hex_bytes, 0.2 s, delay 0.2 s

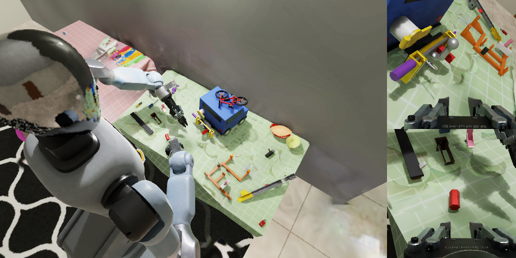R -116 1081 605, -23 70 68, 93 -5 36, 26. L -42 1055 715, 57 53 -62, -33 -55 -77, 27. Camera 1122, 0 84 55, 100 0 0

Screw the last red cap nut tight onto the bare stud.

7EB7DF82C81380381FBFB800800800800800800BDF
